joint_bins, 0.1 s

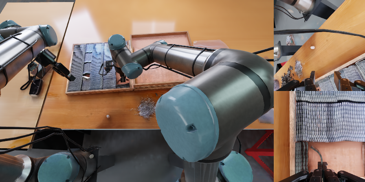R joints 119 -60 98 -128 -90 116, 474 109 38, 0 0 -100, 100 5 0, 3. L joints 99 -76 103 -85 -122 50, 408 364 167, -37 -60 -71, 37 61 -70, 42. Camera 48 24 787, 42 1 -91, -1 -100 -2

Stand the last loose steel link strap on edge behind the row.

128 128 128 127 128 128 0 128 128 128 128 128 128 122
